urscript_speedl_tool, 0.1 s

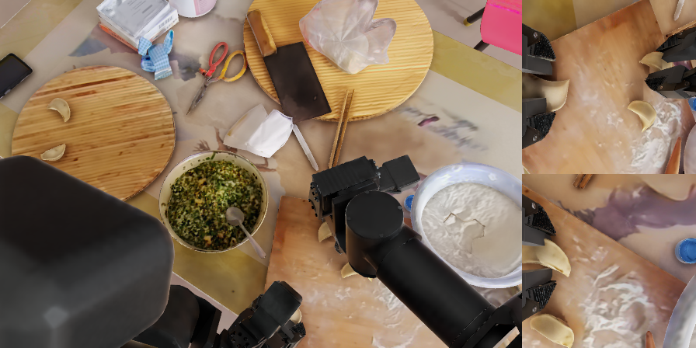R 141 952 316, 8 100 2, 35 0 -94, 25. L 40 952 159, 39 82 42, 74 0 -68, 27. Camera 995, 0 91 42, 100 0 0

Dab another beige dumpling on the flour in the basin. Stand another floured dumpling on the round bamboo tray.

speedl(in_tool([0.000, 0.000, 0.000, 0.00, 0.00, 0.00]), a=5) # right
rq_move(191) # right
speedl(in_tool([0.000, 0.000, 0.000, 0.00, 0.00, 0.00]), a=5) # left
rq_move(179) # left
